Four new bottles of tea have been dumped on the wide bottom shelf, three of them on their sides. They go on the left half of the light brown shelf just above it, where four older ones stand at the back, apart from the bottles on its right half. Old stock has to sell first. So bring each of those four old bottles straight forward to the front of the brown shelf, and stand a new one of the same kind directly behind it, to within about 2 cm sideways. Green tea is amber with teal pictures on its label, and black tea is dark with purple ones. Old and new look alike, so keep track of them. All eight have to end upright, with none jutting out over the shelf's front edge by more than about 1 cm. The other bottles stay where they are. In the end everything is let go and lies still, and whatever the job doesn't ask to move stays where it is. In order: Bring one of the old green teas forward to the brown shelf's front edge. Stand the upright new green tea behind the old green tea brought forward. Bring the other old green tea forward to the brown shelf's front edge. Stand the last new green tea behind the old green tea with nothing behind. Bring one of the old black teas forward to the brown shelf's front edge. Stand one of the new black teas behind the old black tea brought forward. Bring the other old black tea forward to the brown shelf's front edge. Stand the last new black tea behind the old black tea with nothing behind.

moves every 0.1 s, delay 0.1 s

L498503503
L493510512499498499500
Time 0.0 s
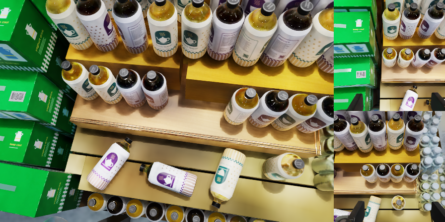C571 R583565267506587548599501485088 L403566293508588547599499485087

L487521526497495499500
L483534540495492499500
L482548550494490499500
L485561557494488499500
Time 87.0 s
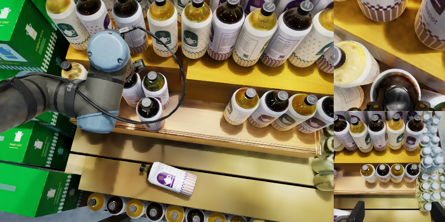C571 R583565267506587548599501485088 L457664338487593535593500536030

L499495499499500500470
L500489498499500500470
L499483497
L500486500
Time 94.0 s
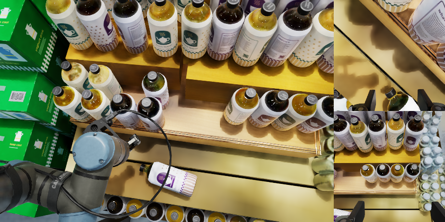C571 R583565267506587548599501485088 L455694278502599510575492566058

L509565478475461474500
L510551480478464477500
L508532487485475484500
L504514495493488493500
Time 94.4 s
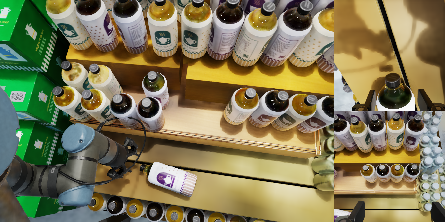C571 R583565267506587548599501485088 L458714271530595489537499593058

L501503500498497498500
hold
hold
hold
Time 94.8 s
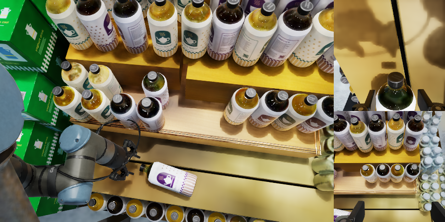C571 R583565267506587548599501485088 L458715270532594488534500594058

hold
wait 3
L502506500500500500488
L504511499500500500488
L506516498500500500488
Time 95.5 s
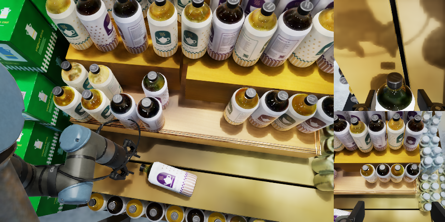C571 R583565267506587548599501485088 L459717271532594488534500594046

L506516497
L506516497
L506516497
L505511497
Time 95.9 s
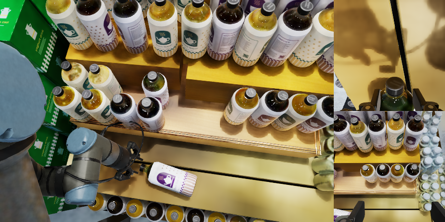C571 R583565267506587548599501485088 L461722270532594488534500594046

L505511497
L505512497500499500500
L506516497
L506516497
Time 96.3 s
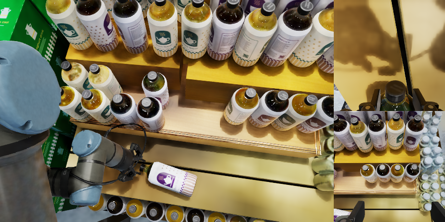C571 R583565267506587548599501485088 L463727269532594489533500594046

L506516497
L506516497
L504511498
L503507498
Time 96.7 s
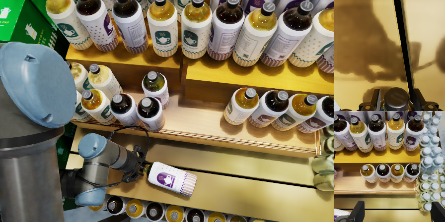C571 R583565267506587548599501485088 L465732269532594489533500594046

L502505499
L502505498500500500460
L501504499500500500460
L501501499500500500460
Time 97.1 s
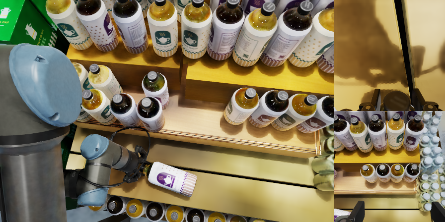C571 R583565267506587548599501485088 L465733269532594489533500594031

L501500499500500500469
L501494498500500500468
L502488498500500500468
L502483499
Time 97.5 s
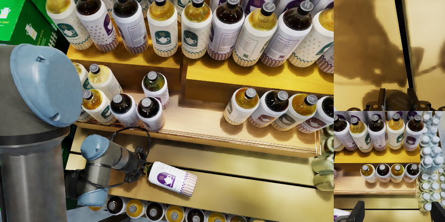C571 R583565267506587548599501485088 L465731268532594489533500594032

L502483499
L501483499
L502483499
L502489500
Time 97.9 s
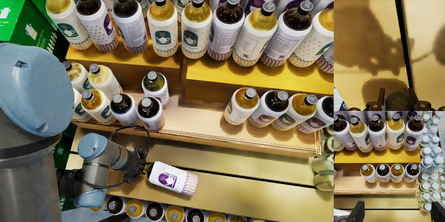C571 R583565267506587548599501485088 L466725268532594489533500594032

L502489499
L501487499
L502483499
L502483499
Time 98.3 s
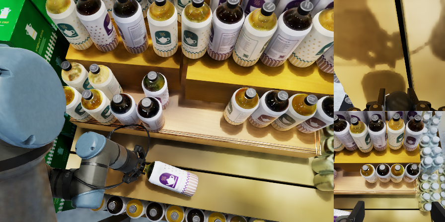C571 R583565267506587548599501485088 L466721268532594489533500594032

L502483499
L502483499
L502489499
L502489499
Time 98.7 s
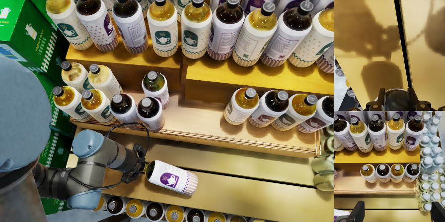C571 R583565267506587548599501485088 L467715268532594489533500594032

L501487499
L502483499
L502483499
L502483499
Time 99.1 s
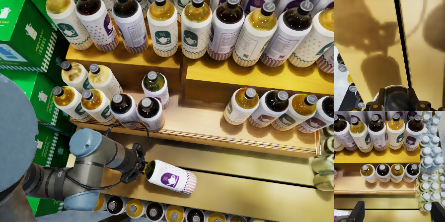C571 R583565267506587548599501485088 L467710268532594489533500594032

L502483499
L502489499
L502489499
L501487499
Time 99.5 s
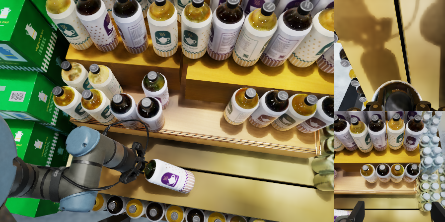C571 R583565267506587548599501485088 L468706268532594489533500594032

L502483499
L502483499
L502484499
L502483499
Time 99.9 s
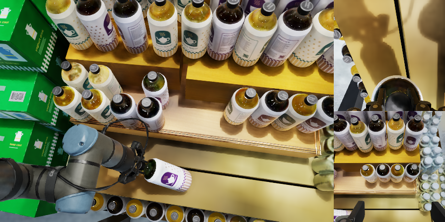C571 R583565267506587548599501485088 L468699267532594489533500594032

L501489499
L504490498502500506490
L505490497504500511490
L506489498504500512490
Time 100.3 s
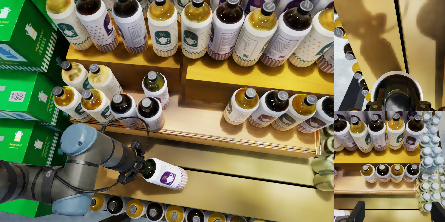C571 R583565267506587548599501485088 L470695267526596491533500594032

L505490499504500513490
L506489499505500515490
L508488498506500518490
L508490498506500518490
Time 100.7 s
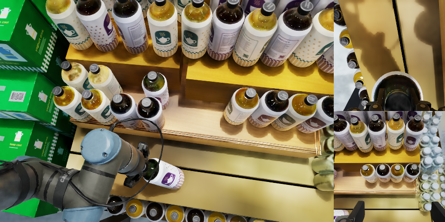C571 R583565267506587548599501485088 L472691266508600497533500594032

L508493498506500518490
L507494498507500518490
L507495498507500518490
L507496498506500518490
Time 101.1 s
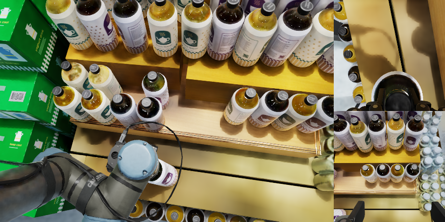C571 R583565267506587548599501485088 L474689265485599505533500594032

L505497499503500511490
L505497499503500510490
L504497499504500510490
L506497499505500512490
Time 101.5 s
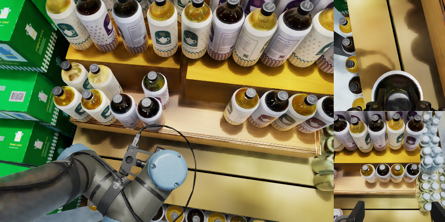C571 R583565267506587548599501485088 L477688264470595510533500594032

L502492500502500507490
L501487500
L500483501
L501484501
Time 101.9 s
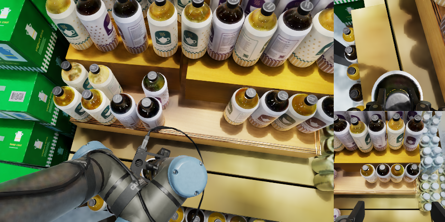C571 R583565267506587548599501485088 L477684264464593512533501594032

L501490501
L500495501
hold
hold
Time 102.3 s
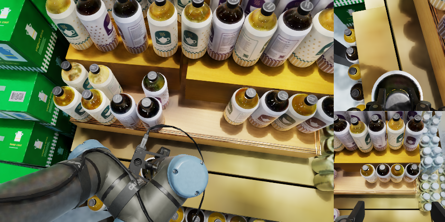C571 R583565267506587548599501485088 L477682264464593512534501594032

L502495504501501499490
L505480513500504499490
L508459526499509498490
L509436537499513498490
L506418541499517497490
L501402540499519498490
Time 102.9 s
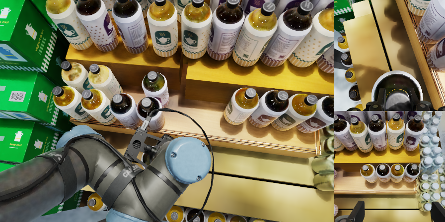C571 R583565267506587548599501485088 L480662275469594516547501588032

L493393535499520498490
L487392526500519499490
L482397516501518499490
L481409508501516500490
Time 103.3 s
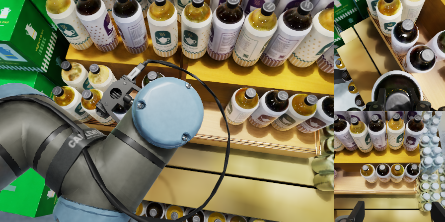C571 R583565267506587548599501485088 L476623285475594522567501574032

L482428502501513500490
L488455499501508500490
L494480499501504500490
L499495500
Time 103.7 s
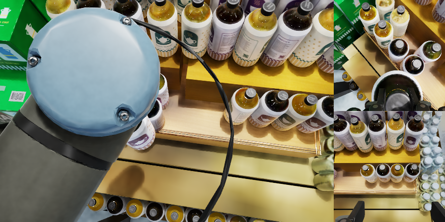C571 R583565267506587548599501485088 L471604286478594526576500565032

hold
hold
hold
L500499507
L499498522500504499490
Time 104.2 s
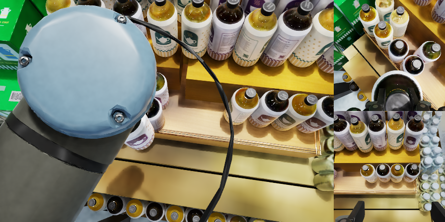C571 R583565267506587548599501485088 L471604286478594526576500565032

L496498544499508499490
L492498564498512499490
L486499577499514499490
L479500584500516499490
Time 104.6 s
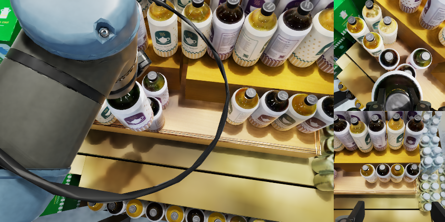C571 R583565267506587548599501485088 L469603306482595527584500554032

L474501583501516500490
L471502575501514501490
L474502560501511501490
L481502539501507501490
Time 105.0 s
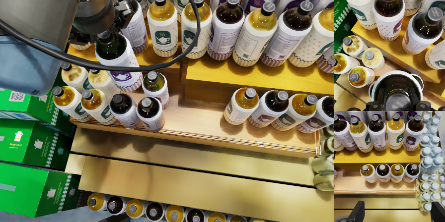C571 R583565267506587548599501485088 L459604334487594531592500538032

L492501518501504500490
L498501504
hold
hold
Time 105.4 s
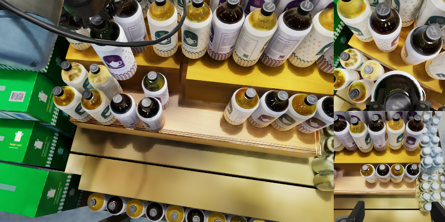C571 R583565267506587548599501485088 L457604338488594532594500535032

hold
L499505501
L498511501
L498516502
L498518501
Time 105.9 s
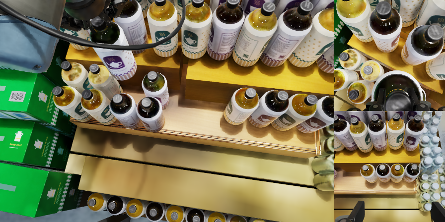C571 R583565267506587548599501485088 L457607339488594532594500535032

L499518502499500500490
L498518501
L499512501
L499513500
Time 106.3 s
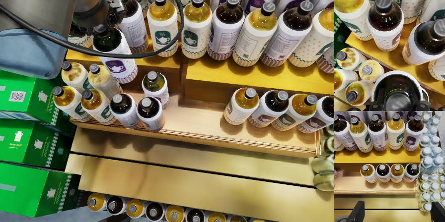C571 R583565267506587548599501485088 L456612339488594532594500535032

L501514501
L500519500
L500518500
L500518499
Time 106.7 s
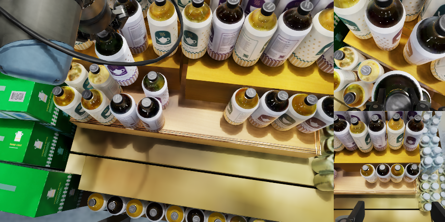C571 R583565267506587548599501485088 L456617339488594532594500535032

L500518500
L500516500
L500516500
L500516500
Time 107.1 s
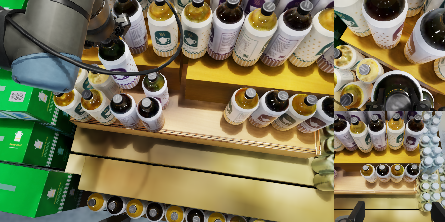C571 R583565267506587548599501485088 L456623339488594532594500535032

L500518500
L500518500
L500518500
L500518500
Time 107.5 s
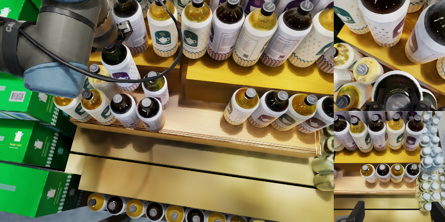C571 R583565267506587548599501485088 L456629339488594532594500535032

L500516500
L500516500
L500516500
L500518500
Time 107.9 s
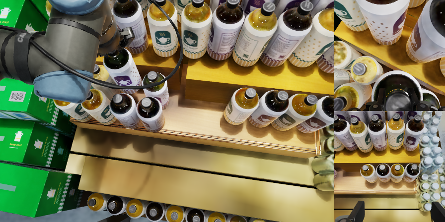C571 R583565267506587548599501485088 L456634339488594532594500535032

L500518499
L500518499
L500518499
L500516500
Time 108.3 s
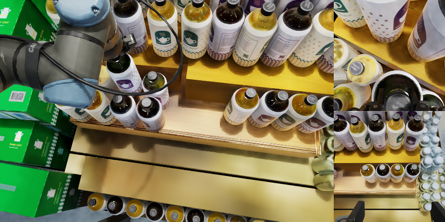C571 R583565267506587548599501485088 L456640339488594532594500535032

L500516500
L500516500
L500518499
L500518499
